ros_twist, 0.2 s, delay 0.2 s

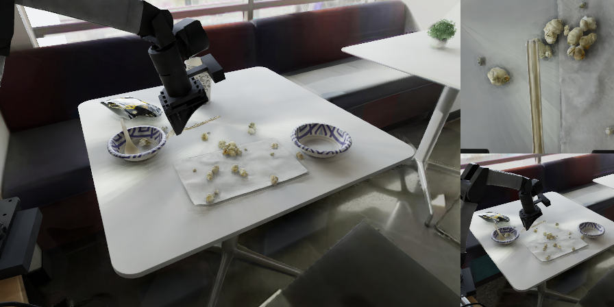R 379 165 82, 26 8 -96, 4 -100 -7, 18. Camera 318 -465 443, 24 78 -58, 95 -31 -2

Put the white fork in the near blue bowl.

twist: {linear: {x: -0.063, y: 0.022, z: -0.004}, angular: {x: 0.00, y: -0.18, z: 0.71}}
gripper: {position: 0.012}
